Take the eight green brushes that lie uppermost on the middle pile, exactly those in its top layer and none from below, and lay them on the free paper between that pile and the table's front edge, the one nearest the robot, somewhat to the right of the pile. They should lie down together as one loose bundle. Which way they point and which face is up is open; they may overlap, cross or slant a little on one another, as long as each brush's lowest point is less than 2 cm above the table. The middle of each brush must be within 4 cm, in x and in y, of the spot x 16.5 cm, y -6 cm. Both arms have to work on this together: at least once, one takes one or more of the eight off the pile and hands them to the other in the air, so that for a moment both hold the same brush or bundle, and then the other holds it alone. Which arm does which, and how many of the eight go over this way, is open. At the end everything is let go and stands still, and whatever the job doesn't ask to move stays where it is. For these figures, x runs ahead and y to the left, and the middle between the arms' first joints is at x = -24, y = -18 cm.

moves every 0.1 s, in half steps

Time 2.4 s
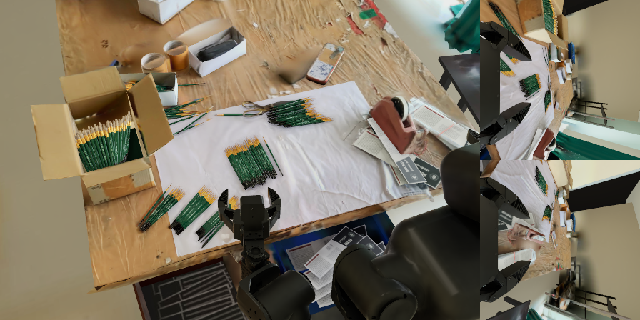C554 R661738455444525579582502558095e697761337 L509738402495525597600500505095e552762288

R472502505497490497460 L500510524486496496500
R443502510493482491460 L502520546470492494500
R430500511494476489460 L509506560469494495500
R430500506496476489461e553486578 L506502561469496495500e322442582
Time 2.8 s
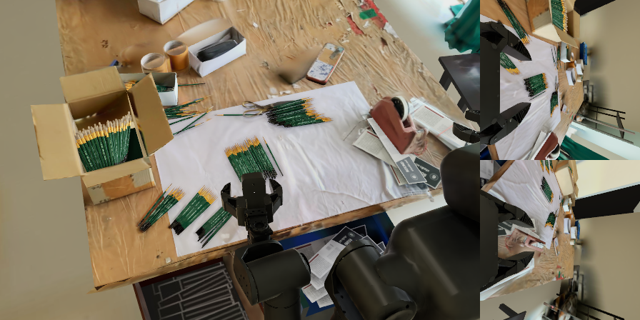C554 R651738456436532570574500568055e703761349 L510742411493541591599496510095e535762302

R431506503493478491478e550482576 L497520557462492492500e309400543
R433510499492478488488 L497530557452488490500e294358528
R432510496492476488500 L496538559445486487500e287326534
R432510492493476491500 L489556554435480485500e303308552
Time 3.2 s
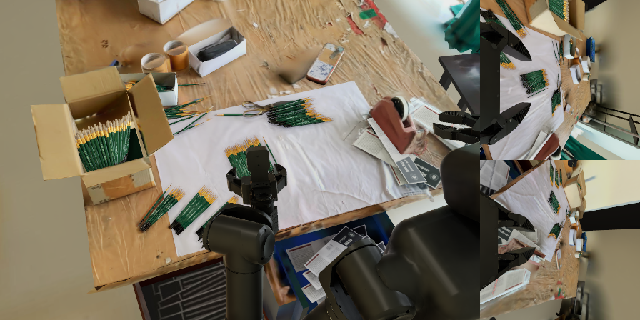C554 R637741455429541557562499579038e710757364 L514743422495552585599494509095e513749309

R433514488493478491500 L480576546427474483500e338312576
R433516484493478491500e518474569 L471586537427474488500e390348598
R434518480494476489500e521468566 L472580534436478492500e444400609
R443520482492476488500 L488564538449484493500e479444613
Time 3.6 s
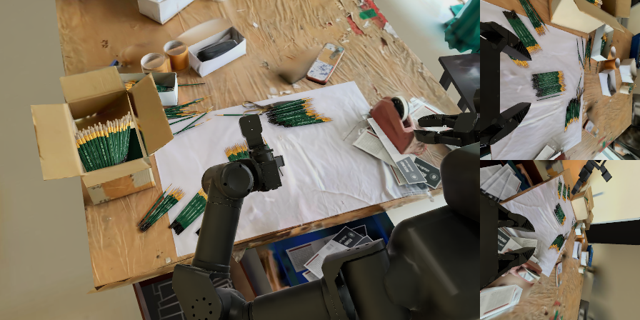C554 R624744452424549542548499588038e712753377 L513757430492583556597492525095e495727325

R442522473492476488500 L502550540461488494500
R441522470494478489500 L512544538466492494500
R443524466494484493500 L517548531465492491500e516478588
R447524466497492497500e491496520 L515548526466492492500e516470579
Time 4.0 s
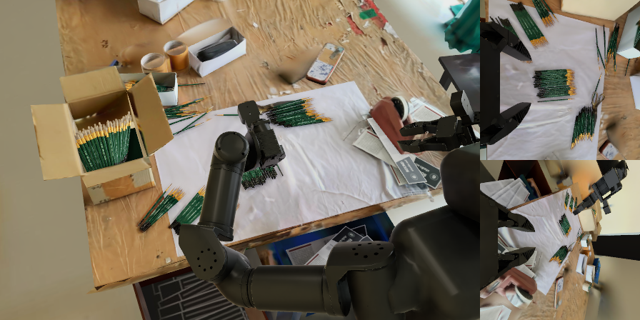C554 R612749446422555531537500593038e710750387 L515767436495595531594494533095e497723344

R467516477e507490509 L503530514479494498500
R492506494 L506528511481494498500
L509532510478494495500
Re522482505 L511534509478496495500
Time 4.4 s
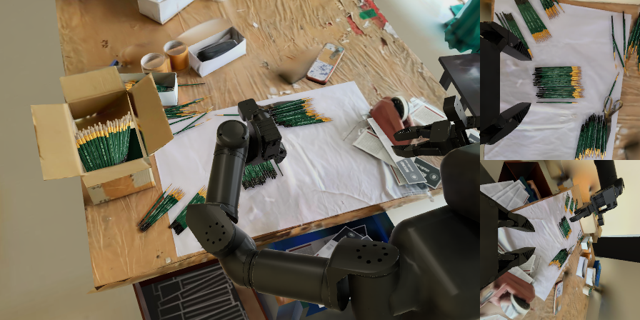C554 R609750444422555530536500593038e711749388 L518774438497599516593496537095e500720354

Re528476506 L500518504487496499500
R505504504 L501514503491498500500
L504516502490498498500e504474521
L505518502488498497500e505472524
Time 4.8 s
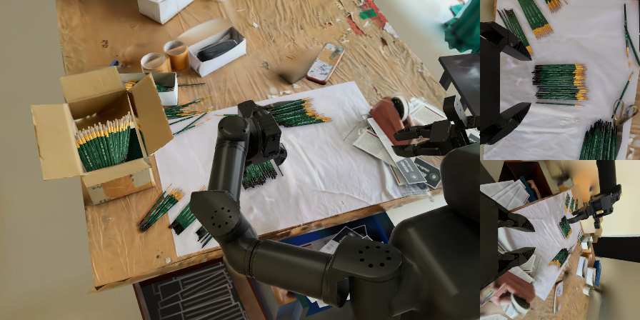C554 R610750444422556530536500593038e714747389 L519778439499600508592498539095e502716359

Re534466506 L498512504491496500500
Re541460507 L503512503494498499500
R505504502 L504510502492498499500
L502510501492498499500e505472518
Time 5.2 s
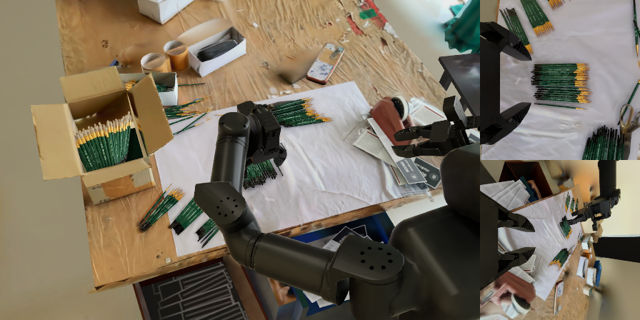C554 R610750444423556530536500593038e718743389 L520780439500600503592499540095e503714363

L504510502494498499500e502468516
Re528468506 L494504499
Re526470505
R504504502
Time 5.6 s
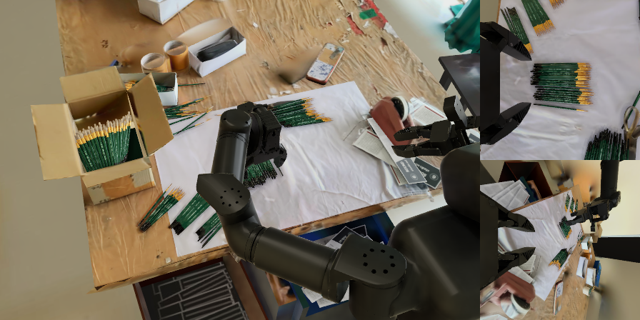C554 R610750444423556530536500593038e720740390 L519782439500600500591500541095e504711364

hold
hold
hold
hold
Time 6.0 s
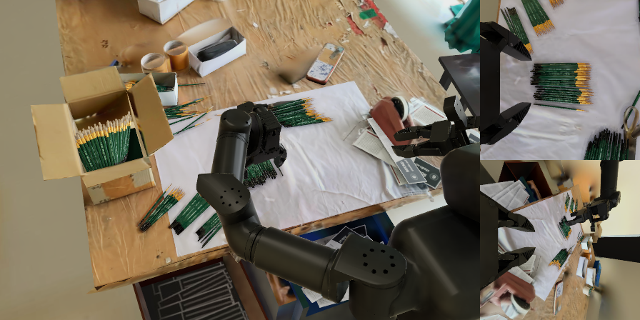C554 R610750444422556530536500593038e720740390 L519781439500600500591500541095e504711364

hold
hold
hold
hold
L491500516498500499460
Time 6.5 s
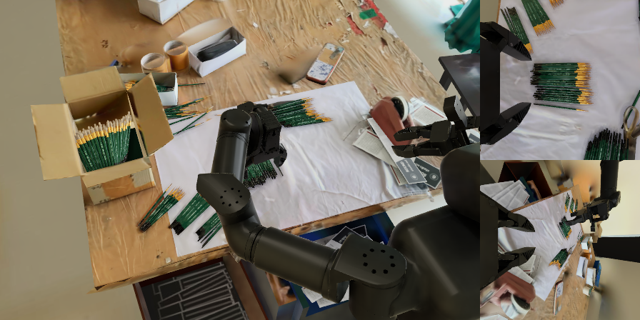C554 R610750444422556530536500593038e721739390 L519781439500600500591500541093e504711365

L485500530498500499460
L488500523500498500460
L486504518502498501460e513476521
L485508520500500500476e518472528
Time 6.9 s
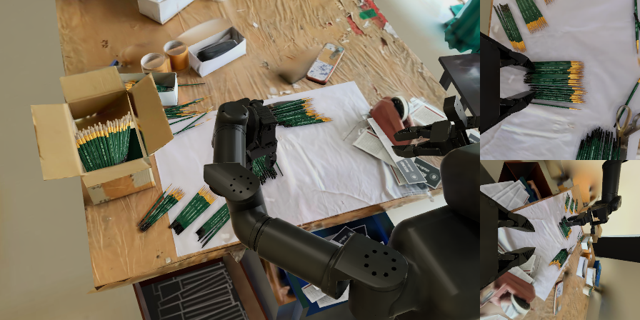C554 R610750444422556530536500593038e721739390 L518782444502600500591498541044e508708371

L480504522498500504486
L488502512498500504495
L491506507
L493510506
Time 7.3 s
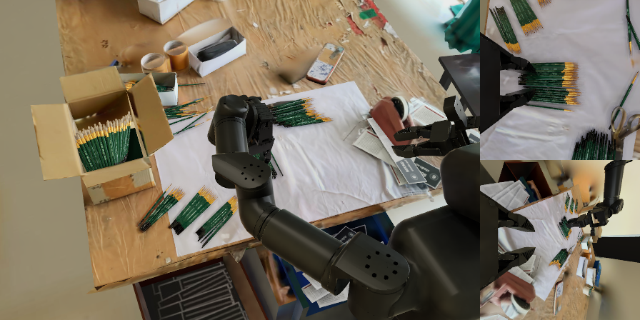C554 R610750444422556530536500593038e721739390 L516783447500600500591500541035e513706376

L495512507
L495510507
L493510506
L493508506e509492508
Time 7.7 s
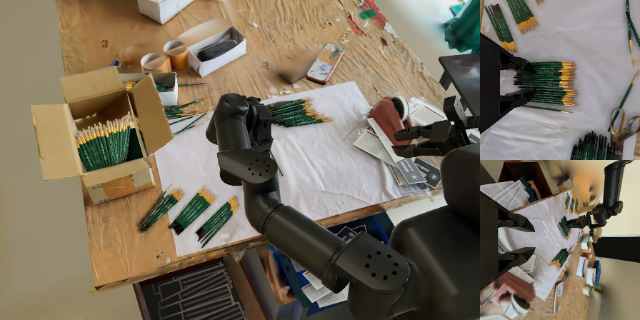C554 R610750444422556530536500593038e721739390 L515785449500600500591500541035e516706378

L497506503e505492504
L494502499
hold
hold
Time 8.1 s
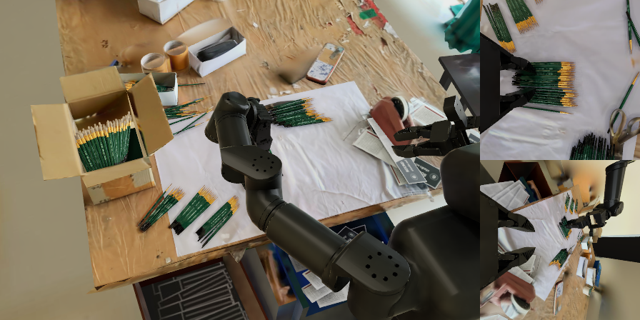C554 R610750444422556530536500593038e721739390 L515786449500600500591500541035e517705379

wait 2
L500500500500500500495
L500500500500500500495
L500500500500500500495
L500500500500500500495
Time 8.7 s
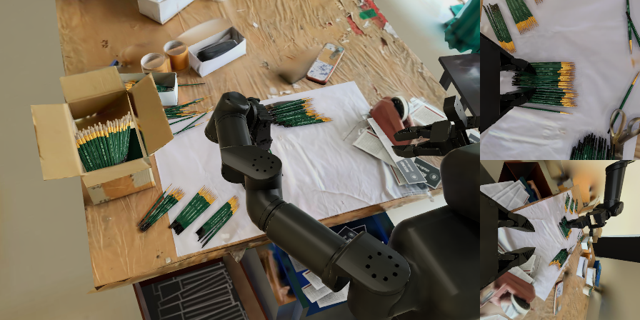C554 R610750444422556530536500593038e721739390 L514786449500600500591500541030e517705379

L500500500500500500495
L500500500500500500495
L500500500500500500495
L500500500500500500495
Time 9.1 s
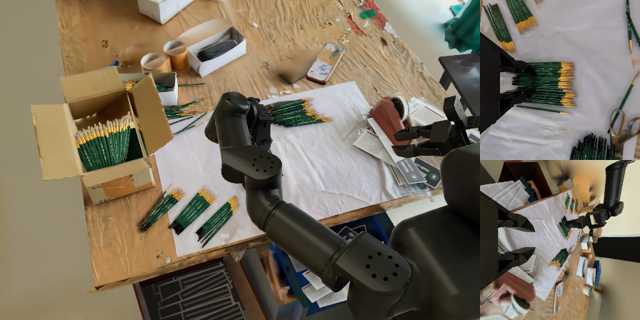C554 R610750444422556530536500593038e721739390 L514786449500600500591500541024e517705379

L500500500500500500495
L500500500500500500495
L500500500500500500495
L500500500500500500495
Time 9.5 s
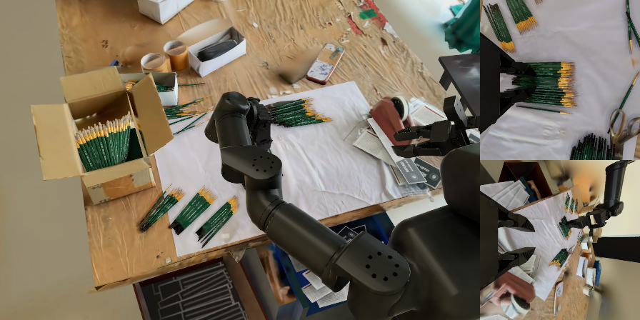C554 R610750444422556530536500593038e721739390 L514786449500600500591500541020e517705379

L500500500500500500495
L500500500500500500495
L500500500500500500508
R487514485499498497500 L500494500
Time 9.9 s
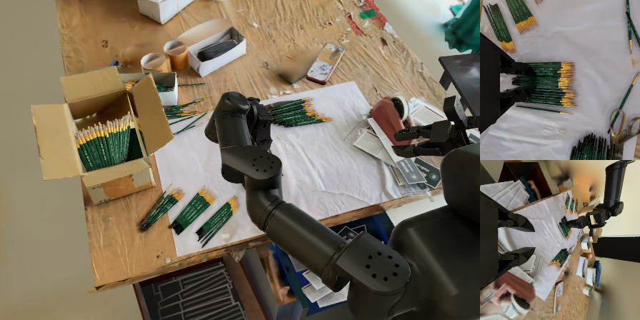C554 R609751444423556530536500593038e720739390 L514786449500600500591500541020e517705379

R474528474499496497500 L500488500
R466530463499492497500 L500476500
R468530464499492497500e492502508 L498468499
R467530466500494496500e491502511 L520462489503484499500
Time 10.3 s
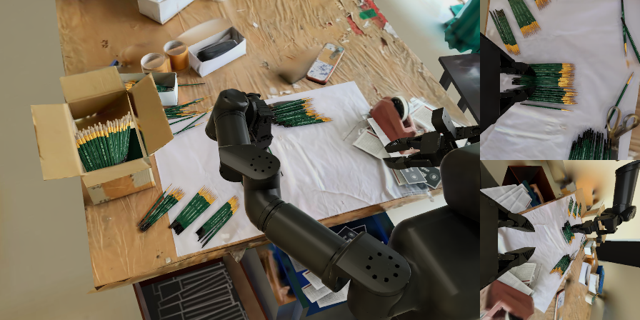C554 R604757437423558526532500595038e718741391 L515781449500600500590500543020e514704377

R469532467500494496500 L540460478502468501500
R466528463497492497500 L563474460499466497500
R464526467499494497500 L574484460499468497500
R478514481 L544494473499482497500e476490470
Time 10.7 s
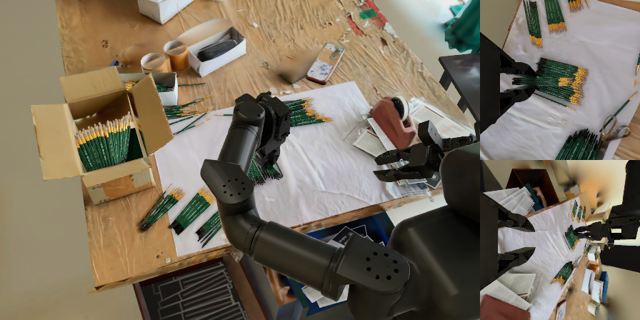C554 R598763432424560523529500596038e715744392 L524775444499600500577500563020e503705365

R478516480499496497500e488502512 L544498473501482498500e480488476
R471522476500496496500e481504518 L547494466499468502500
R478518481 L543496471498482499500
R476516481498494499500 L545500472498482499500
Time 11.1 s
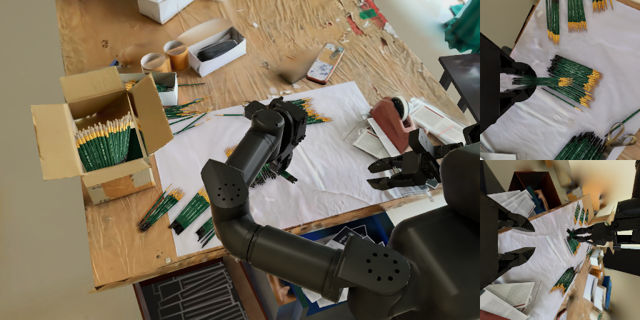C554 R593767427425562521526500596038e711745394 L533774439500600500565500576020e500703361

R468522479499494497500 L551500468500468500500
R474514480 L544502473501482498500
R474514484501496498500 L541502470498482499500
R466520483502496496500e472506518 L549502467500468500500
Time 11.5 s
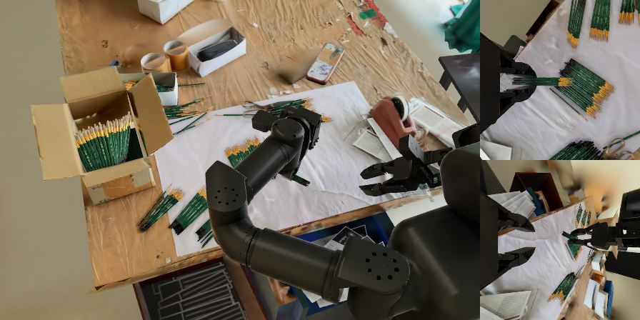C554 R588771424425564519524499597038e706747396 L542774433500600500549500587020e499705360

R473514482e481500518 L544502473500482500500
R471510487498496499500 L545504472498482499500
R461516490499496497500 L551504468498468499500
R470512489 L547504472499482497500
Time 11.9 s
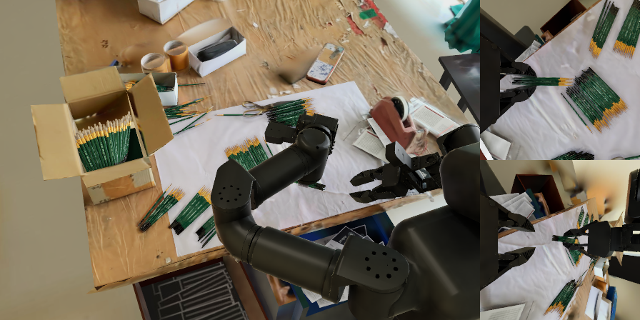C554 R581774421426566516521500598038e700749399 L552775428500600500533500595020e501707362

R469506495499496497500 L542504475500484500500
R465504500e468494529 L542504475500474500500
R465502500501496498500e472490529 L548506471498480499500
R470502504 L523506482498492499500
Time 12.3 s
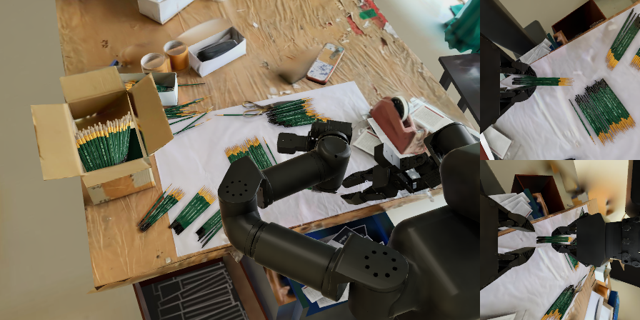C554 R575775420427567514519500598038e694749403 L559775424500600501519499598020e504708366

R469498506 L506504492
R472498505 L499504497
R478498506 L499502497
R481498503e492486518
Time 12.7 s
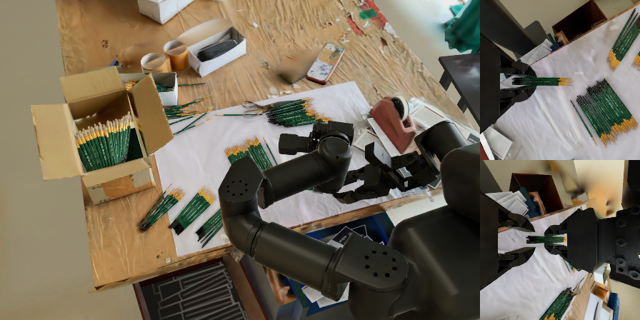C554 R571775421427567514519500598038e689749404 L559775424500600500519500598020e504709366

R485498504e496484520
R489500506
R488500503
R486498503
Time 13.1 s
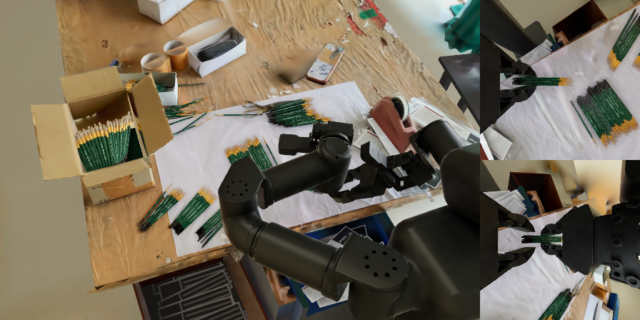C554 R568776422427567514519500598038e688747407 L559775423500600500519500598020e504709366

R488498503
R492496503e498490510
R496498500e502490510
hold
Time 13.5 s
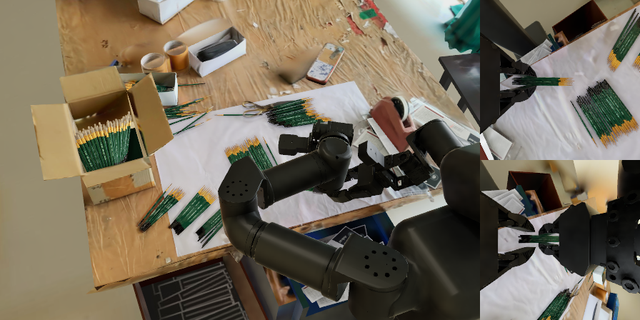C554 R567775422427567514519500598038e687747409 L559775423500600500519500598020e504709366

hold
hold
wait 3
R500498500500500500495
R501498498500500500495
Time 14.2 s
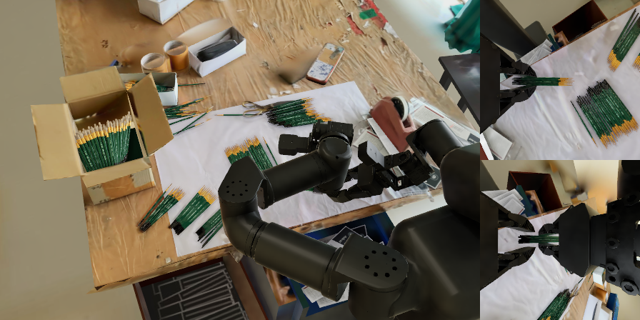C554 R567775422427567514519500598036e687746409 L559775423500600500519500598020e504709366

R500500500500500500495
R500500500500500500495
R501500498500500500495
R499500497500500500495
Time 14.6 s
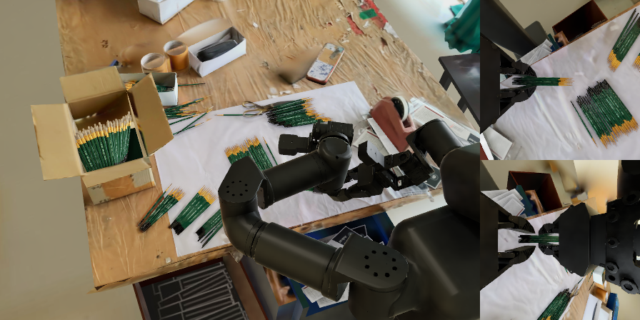C554 R567775422427567514519500598030e687746409 L559775423500600500519500598020e504709366

R499500497500500500495
R499500497499500502495
R500500500500500500495
R502500501500500500495
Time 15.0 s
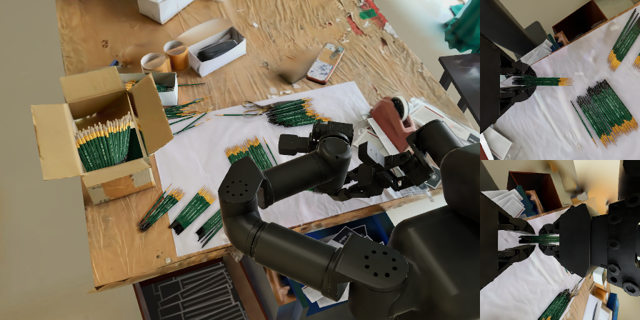C554 R567775422427567514519500598025e687747408 L559775423500600500519500598020e504709366

R500498500500500500495
R497498501500500500495
R500500500500500500495
R500500500500500500495
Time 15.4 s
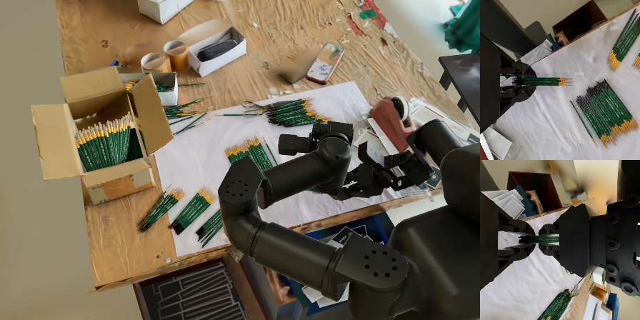C554 R567775422427567514519500598020e687747409 L559775423500600500519500598020e504709366

R499500502500500500495
R500500500500500500495
R500500500500500500508 L500500500500500500514
L500500500500500500510
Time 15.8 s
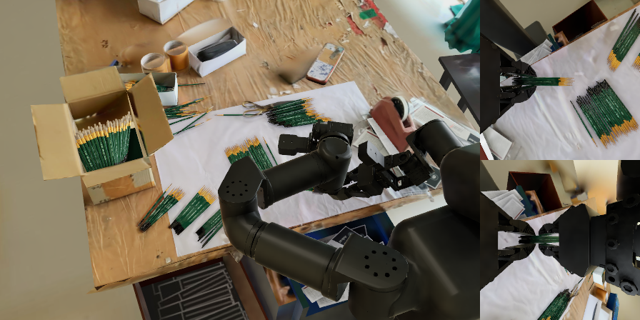C554 R566775422427567514519500598020e687747409 L559775423500600500519500598025e504709366

L500500500500500500508
hold
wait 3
L500496500
L500492500
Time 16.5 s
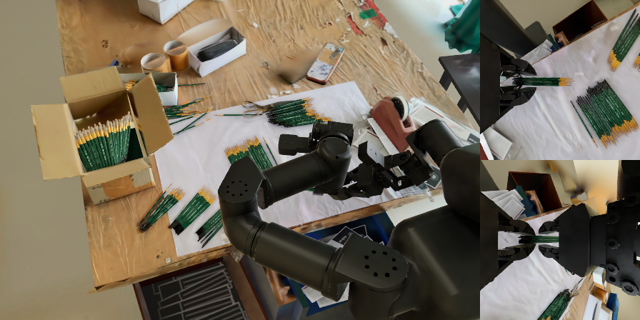C554 R566775422427567514519500598020e687747409 L559775423500600500519500598030e504708365

L500476500
L499460502
R500508500 L473464506502514501500
R500514500e509494504 L447478507502530501500
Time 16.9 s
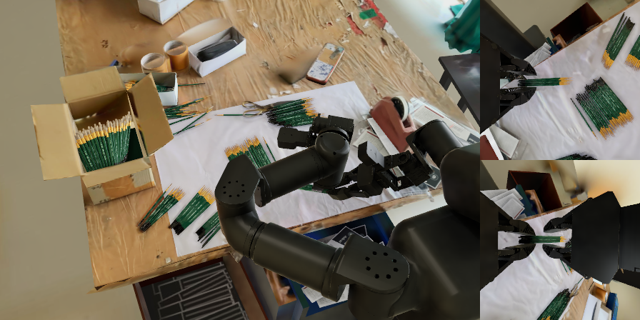C554 R566776422427567514519500598020e687746409 L557770423500600499527501596030e502706363

R501520498e512494503 L428492510502534501500
R502520501 L431500513502534501500
R500518500 L432506512500534500500
R501518498 L432508512500534500500
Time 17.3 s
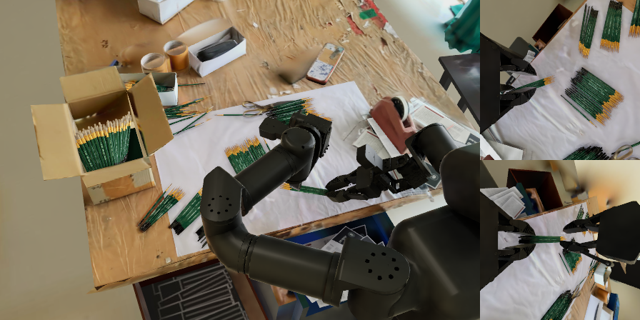C554 R566779422427567514519499598020e689746409 L544770424500600500553500585030e496704354

R502520496 L430514511502534501500
R503522499 L432516512502534501500
R501520498 L431520509500534500500
R501520498 L432520512500534500500
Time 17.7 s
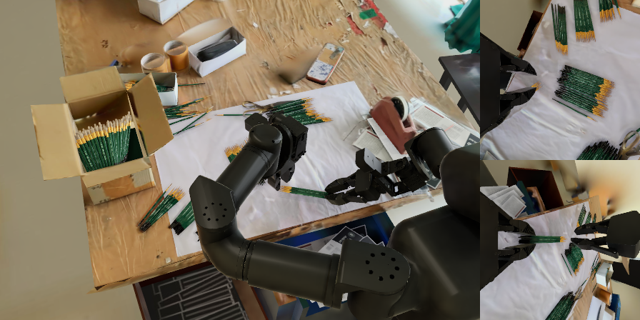C554 R566783422427567514519500598020e689746408 L531774426501600500574499568030e494703350

R501514498 L456512507499518502500
R503512499 L464512508501516503500
R501512498 L465516506502522501500e504484511
R501514498 L460518507500520500500e503482512
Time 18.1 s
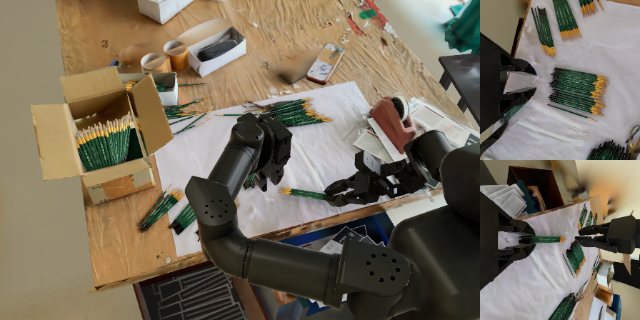C554 R566785422427567514519500598020e690747407 L524777427501600500583499556030e494702351

R501510498 L472508505499512502500
R501504498 L481510505499508502500
L483512504501510503500
L484512502500510500500
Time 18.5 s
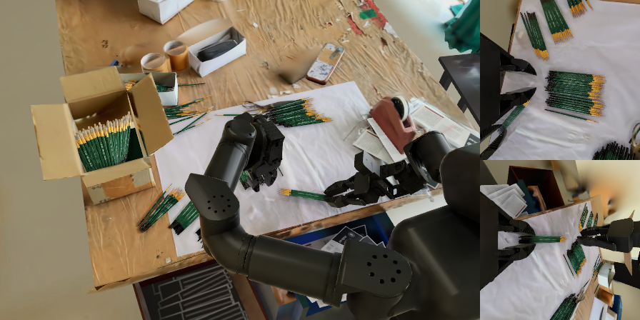C554 R566786422427567514519500598020e690747407 L520779428500600500587500549030e495701353

L489512500500510500500
L488512502499508502500
L491512500500506500500e504488511
L491510500500506500500e503486508
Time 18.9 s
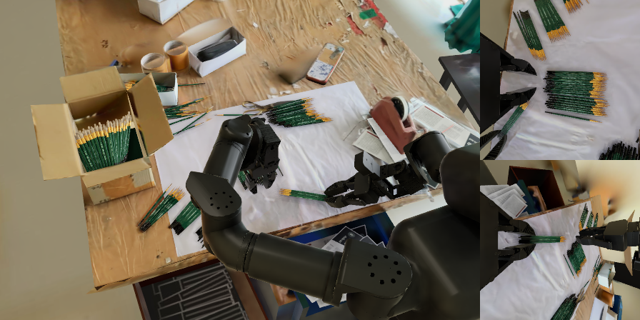C554 R566786422427567514519500598020e690747407 L518782427501600500590499544030e495700354

L485506500499508502500
L492504503
L494502504
hold
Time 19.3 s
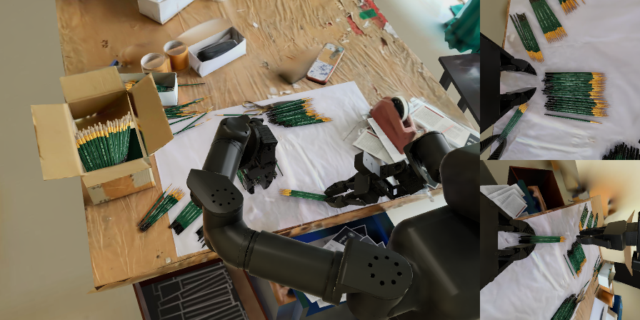C554 R566786422427567514519500598020e690747407 L517782428501600500591499541030e496700355

hold
hold
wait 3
R500500500500500500514 L500504500502500501480
R500500500500500500512 L500508500502500501480
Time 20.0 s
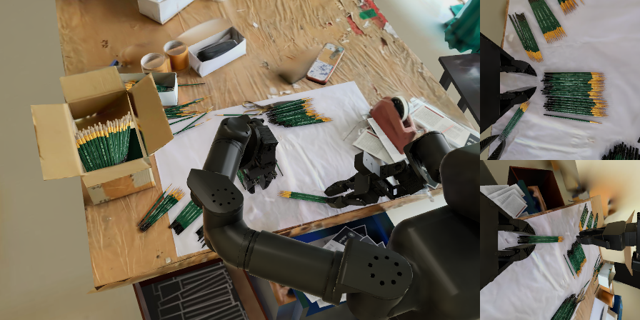C554 R566786422427567514519500598026e691746407 L517783428500600501591500541021e496700355

R519476497500500500509 L499510497500500500485
R537454494 L499510497498500499494
R528460501 L499508497
R537478510501502503500 L501508498
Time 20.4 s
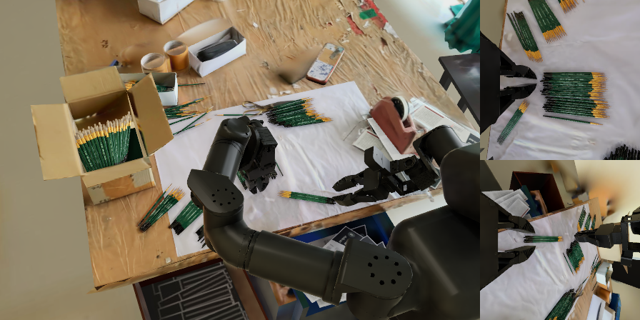C554 R572779421427567513519501598031e695744407 L516784428500600500591500541010e496700355

R558486517501504503500 L501508498
R568488525 L501510498
R563482521502504501500 L501510498
R565478522e562472477 L501510498
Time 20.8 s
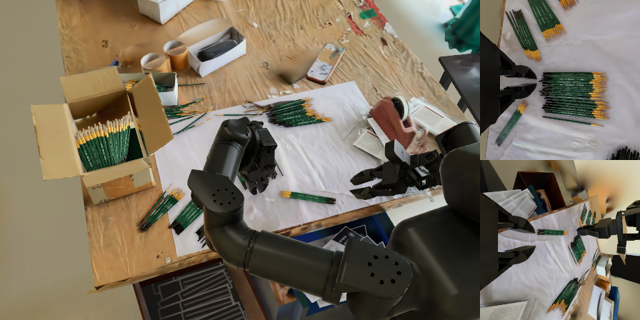C554 R585777425427566516521500598031e709738405 L516785428500600500591500541010e496701356

R563476521501504503500e562470473 L500508500
R561470525501506503500 L499508502
R559466524 L499508502
R551466522502504501500 L500508500
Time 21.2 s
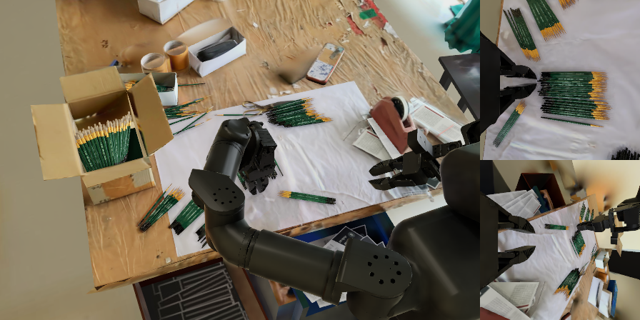C554 R598771430426565518524501597031e720730400 L516786429500600500591500541010e497701356

R532478516 L498508499
R519478511 L498506499
R516474509501502503500 L500504500
R517472512 L500504500
